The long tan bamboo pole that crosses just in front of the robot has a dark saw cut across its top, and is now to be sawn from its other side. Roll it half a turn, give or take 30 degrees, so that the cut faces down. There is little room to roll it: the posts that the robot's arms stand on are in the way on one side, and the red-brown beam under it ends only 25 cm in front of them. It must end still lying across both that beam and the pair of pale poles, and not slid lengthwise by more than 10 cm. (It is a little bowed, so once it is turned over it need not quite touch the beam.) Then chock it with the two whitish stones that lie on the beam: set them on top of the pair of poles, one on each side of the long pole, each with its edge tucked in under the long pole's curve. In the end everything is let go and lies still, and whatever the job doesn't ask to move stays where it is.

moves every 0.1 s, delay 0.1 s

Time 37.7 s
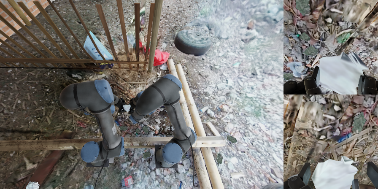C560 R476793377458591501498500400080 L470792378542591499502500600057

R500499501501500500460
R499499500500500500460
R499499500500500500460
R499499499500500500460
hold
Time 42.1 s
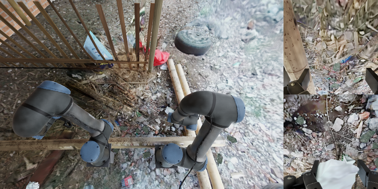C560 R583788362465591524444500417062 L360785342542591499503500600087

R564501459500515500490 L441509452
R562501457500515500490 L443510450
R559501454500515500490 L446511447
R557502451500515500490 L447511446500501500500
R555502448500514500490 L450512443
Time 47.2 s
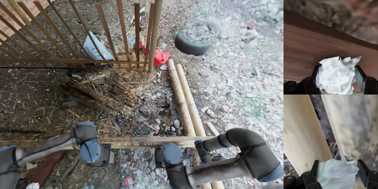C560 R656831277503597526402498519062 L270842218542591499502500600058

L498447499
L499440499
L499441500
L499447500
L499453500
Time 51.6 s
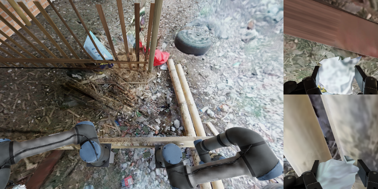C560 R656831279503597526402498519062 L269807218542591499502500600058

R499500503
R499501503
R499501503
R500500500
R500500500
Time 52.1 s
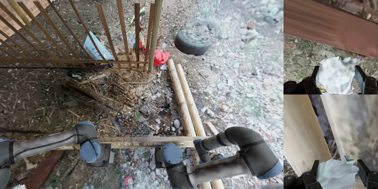C560 R655831280503597525402498519062 L269807218542591499502500600058

R500500499
hold
R500501500
R500501501
R500502502
R500502502
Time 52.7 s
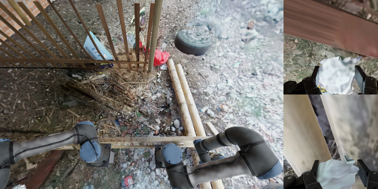C560 R655832280503597525402498519062 L269807218542591499502500600058

R500502501
hold
hold
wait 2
R500500500500500500520 L507499513
R500500500500500500520 L514497527
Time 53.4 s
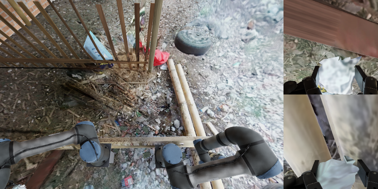C560 R655832280503597526402498519062 L270807218542591499502500600058

R500500500500500500520 L525495549
R500500500500500500515 L530494559
L534494568
L533494567
R500493498 L533494567
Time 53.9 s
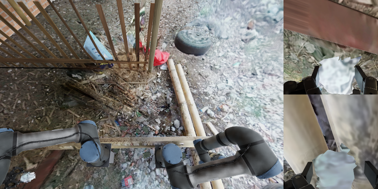C560 R655832280503597526402498519081 L282804242542591499502500600058

R499485496 L534494567
R498470494 L534494567
R497461493500499500500 L534494567
R492447504499494498500 L534494567
R486440514499489497500 L536494567
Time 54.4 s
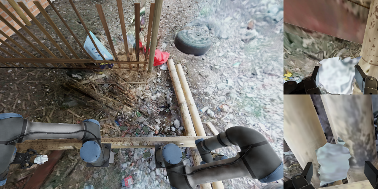C560 R654821278503597526402498518081 L297801272542591499502500600058

R478435527500485496505 L538494565
R475436531500483497505 L540494563
R467446541501481498506 L542494562
R461455547501479499500 L545494561
R454470553502479500500 L548495559
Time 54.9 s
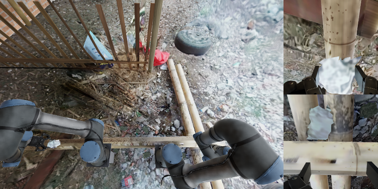C560 R644794292501597526400503493087 L316798301542591499502500600058

R451477555502478501500 L550495557
R448486555502479503500 L552496554
R448489556503478503500 L554495552
R448491556503479503500 L557496549
R448491556503479503500 L558496548
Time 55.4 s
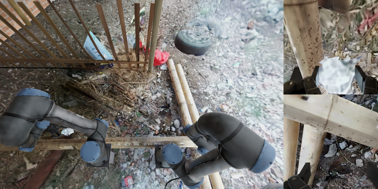C560 R621785318489595528409501459087 L339796326542591499502500600058

R447491555502479503500 L561497545
R446492554502479503500 L562497543
R445492552502479503500 L565497540
R444492550502480503500 L565497538
R442492546502481503500 L568498535
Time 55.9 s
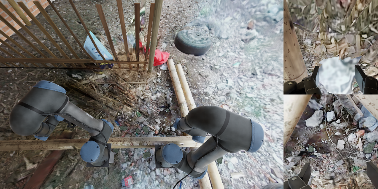C560 R597782343475593525427499432087 L368794346542591499502500600058

R441493544502482502500 L568498533
R439494539502482502500 L569498530
R438495536502482502500 L569498530500501500490
R436496531501484502500 L569498528
R435497529501485502500 L568498528
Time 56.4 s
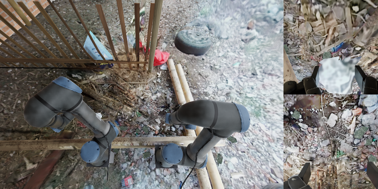C560 R570779362465592520450500413087 L399793360542591499502500600058

R434498524500486501500 L567498526
R434498521501486501500 L566499526
R433499515500488501500 L566499524
R433500512501489501500 L565499522
R433500508500490500500 L564499519
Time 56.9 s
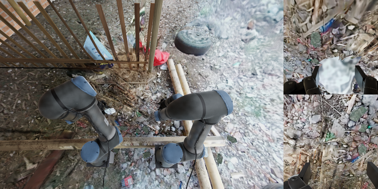C560 R540778373460591512470500405087 L429792372542591499503500600058

R433501506500490500500 L563500518
R433501505500490500500 L562500513
R433501504500491500500 L561501508
R433501504500491500500 L553501502
R433501504500491500500 L547501500
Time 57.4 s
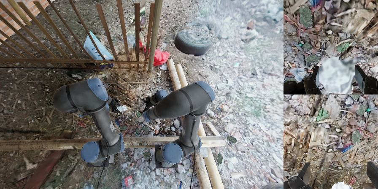C560 R509778376458591506485500401087 L458791378542591499503500600058

R441502504500492500500 L533501500
R448501503500493500500 L525501500
R463501502500495500500 L511501500
R473501502500496499500 L505501499
R488501501
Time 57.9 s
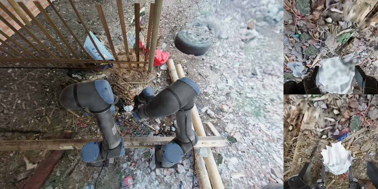C560 R485778378457590501496500400087 L470791378542591499503500600058

R495500501
hold
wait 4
R497506500
R494512500
R489521499
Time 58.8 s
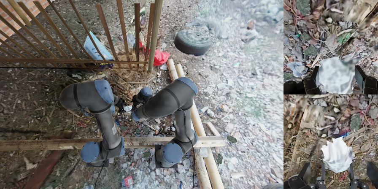C560 R482780378458591501497500400087 L470792377542591499502500600058

R487525499
R488524499
R491521499
R493516500
R493516499
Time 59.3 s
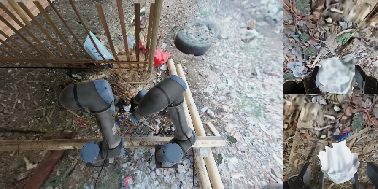C560 R477789378458591501497500400087 L470792377542591499503500600058

R496509500500500501460
R498505499500500500460
R500501500500500500460
R501501499500500500460
R501500500500500500460
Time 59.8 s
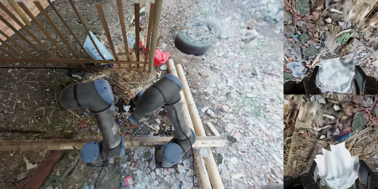C560 R476792377458591501497500400066 L470792378542591499503500600059

R501500500500500500460
R501500500500500500460
hold
hold
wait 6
L500500500500500500529
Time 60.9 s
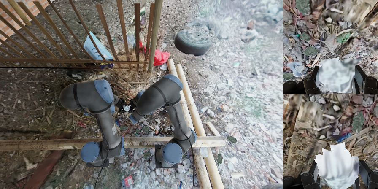C560 R476792377458591501497500400066 L470792378542591499503500600058

L500500500500500500529
L500500500500500500529
L500500500500500500522
L500500500500500500510
hold
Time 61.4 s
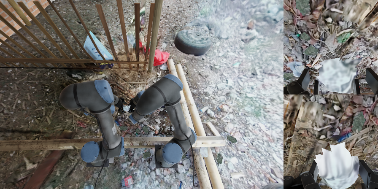C560 R476792378458591501497500400066 L470792377542591499503500600088

L496493500
L493486500
R510500500 L486473501
R521500500 L482467501
R540500500 L471462502
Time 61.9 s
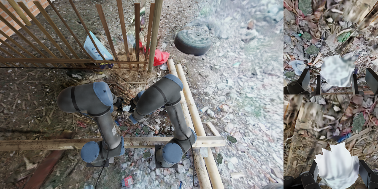C560 R478792377458591501497500400066 L467786377542591498503501600087

R550499499500498500490 L463462502
R563497498500492500490 L453462502
R568496497500487500490 L449463502
R573495496500482500490 L451468502
R575496495500479500490 L457472502
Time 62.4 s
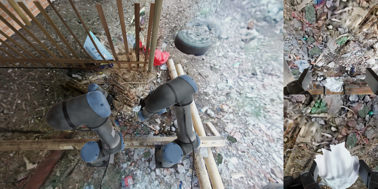C560 R504792376458591496508499400066 L449769378542591498503500600087

R576495494500477501490 L469479502
R576494496501477501490 L477484502
R575494495501478501490 L489492501
R576495496501478500490 L495497501
R575496494500478500490
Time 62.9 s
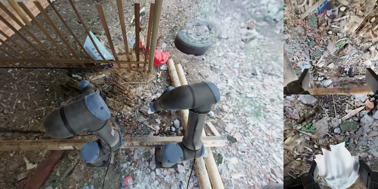C560 R539790373461590482542500409066 L438762378542591499503500600087

R575497493500478500490
R573498491501478500490
R573500489501478500490
R571502487501478500490
R570503485500479500490
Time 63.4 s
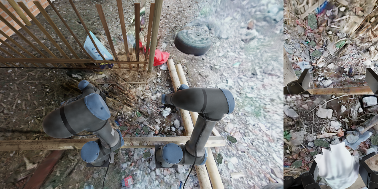C560 R576789367471591469574501432066 L438762378542591499503500600087

R568505483501480500490
R567506481501480500490
R565508479501480501490
R563508478501480501490
R561510475501481501490
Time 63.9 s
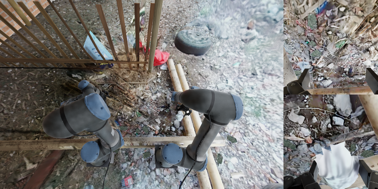C560 R603792359480591464590502456066 L438762378542591499503500600087

R559511474501481500490
R558513473501482500490
R558513472502482500490
R558513471502482501490
R557513471501481501490
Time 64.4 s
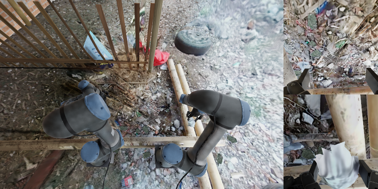C560 R630797346491592462599503484066 L438762378542591499503500600087

R550512474501484501490
R545511478501486500490
R532507485501490500490
R524505489500492500490
R511502495500497500490
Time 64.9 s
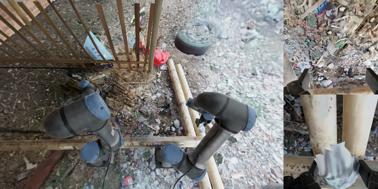C560 R650802335499593462600504508066 L438762378542591499503500600087

R505501498
hold
hold
R500511500
R499521500
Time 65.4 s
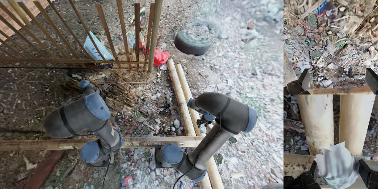C560 R652803335499593462600504509066 L438762378542591499503500600087

R499537500
R498545500
R498549498500499500490
R498545496
R500534492
